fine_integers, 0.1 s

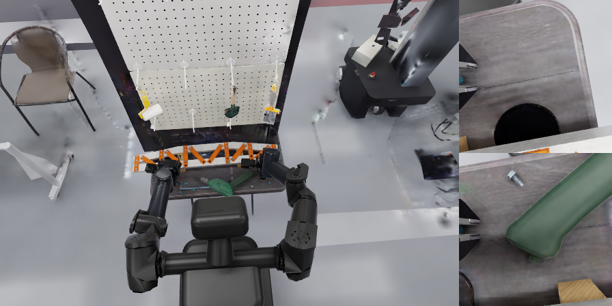R 515 -232 14, 0 4 -100, 99 -11 0, 11. L 502 250 24, 0 4 -100, 98 -18 -1, 20. Camera -129 -26 1452, 49 -2 -87, -5 -100 -1
51480,-23237,1408,-23178,-20764,-495,1130,50240,25044,2414,-23873,-19931,-452,1951

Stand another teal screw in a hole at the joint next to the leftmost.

51389,-23239,1527,-23169,-20755,-480,0,50444,25085,1832,-23923,-19860,-530,1993
